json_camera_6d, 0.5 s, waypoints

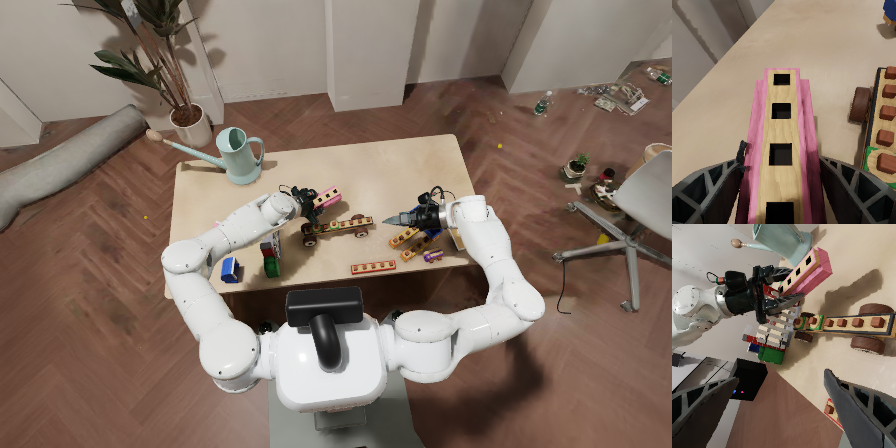R 177 0 1231, -92 11 37, 38 8 92, 67. L -63 -75 1380, 52 -13 85, 54 82 -20, 52. Camera 1304, -2 -46 -89
{"right": {"position": [0.177, 0.000, 1.231], "rotation": [-0.066, -0.991, 0.116, 0.382, 0.083, 0.921], "gripper": 0.067}, "left": {"position": [-0.063, -0.075, 1.380], "rotation": [0.668, -0.555, -0.496, 0.536, 0.821, -0.197], "gripper": 0.052}}

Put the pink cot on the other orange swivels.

{"right": {"position": [0.078, 0.005, 1.184], "rotation": [-0.121, -0.884, 0.451, 0.019, 0.453, 0.892], "gripper": 0.068}, "left": {"position": [-0.066, -0.048, 1.314], "rotation": [0.653, -0.059, -0.755, 0.103, 0.995, 0.011], "gripper": 0.011}}
